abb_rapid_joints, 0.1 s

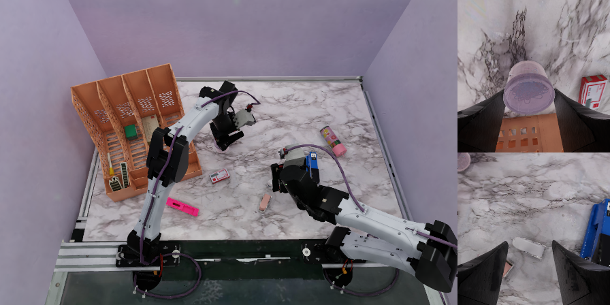R joints 52 56 31 -13 34 22, 236 -140 118, 84 16 -52, 21 -98 4, 58. L joints -30 134 121 -68 14 42, 399 60 53, 0 -29 -96, -95 -29 9, 60. Camera -146 58 961, 48 -2 -88, -2 -100 2
T_ROB_R: MoveAbsJ [52.4,56.4,31.1,-13.2,34.1,21.8], vmax, fine, tool0;
T_ROB_R: g_MoveTo 57.8;
T_ROB_L: MoveAbsJ [-30.2,134.3,121.2,-68.2,14.1,41.9], vmax, fine, tool0;
T_ROB_L: g_MoveTo 59.8;

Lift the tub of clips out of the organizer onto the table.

T_ROB_R: MoveAbsJ [47.7,48.9,30.7,-23.5,33.2,24.3], vmax, fine, tool0;
T_ROB_R: g_MoveTo 63.4;
T_ROB_L: MoveAbsJ [-30.4,135.4,120.8,-66.5,12.7,42.0], vmax, fine, tool0;
T_ROB_L: g_MoveTo 38.6;
